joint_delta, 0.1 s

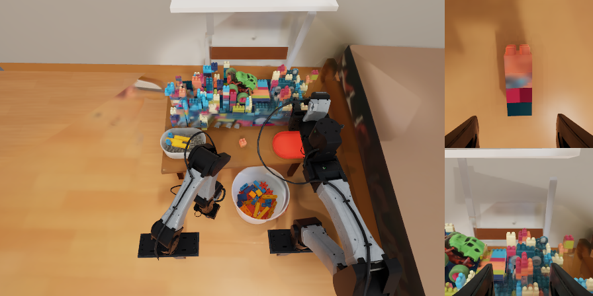R joints 7 52 44 7 7 0, 349 -212 361, 100 0 -2, 0 -100 0, 42. L joints -35 150 36 29 -1 -9, 183 104 -223, 8 -3 -100, -45 -89 -1, 57. Camera -131 46 927, 50 -2 -87, -3 -100 0

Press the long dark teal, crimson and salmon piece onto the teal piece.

R501501504501498502501 L500500500500500500501
